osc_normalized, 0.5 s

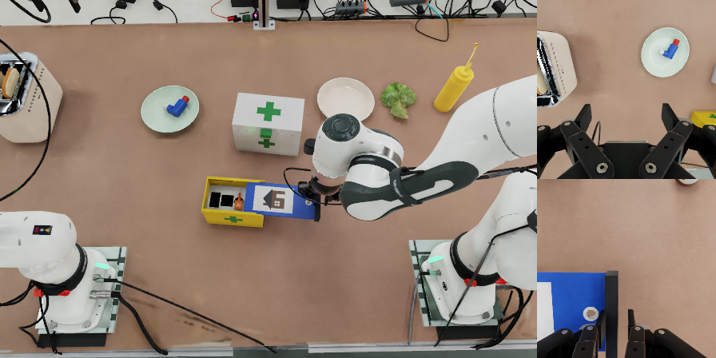R 160 -144 126, -1 -1 -100, -11 -99 1, 27. L 549 498 439, -1 -1 -100, -10 -99 1, 88. Camera -231 7 1070, 44 -1 -90, -3 -100 0

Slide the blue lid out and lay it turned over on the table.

[0.002, 0.000, -0.002, 0.004, 0.000, -0.002, 0.40, 0.000, 0.000, 0.000, 0.000, 0.000, 0.000, -1.00]
